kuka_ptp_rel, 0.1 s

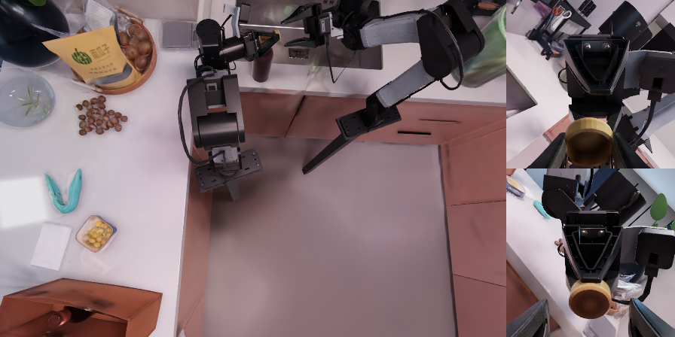R joints 14 85 31 53 -77 -45, 253 -19 375, -2 100 0, 71 2 70, 53. L joints -13 87 31 55 77 -45, 260 23 370, 0 -100 0, -70 0 72, 30. Camera -173 271 1036, 17 -11 -98, -35 -93 4

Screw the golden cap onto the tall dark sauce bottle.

R: PTP_REL {A1 0.61, A2 -0.01, A3 0.11, A4 -0.33, A5 0.76, A6 -0.12}
R: GRIP(53.7)
L: GRIP(0.0)
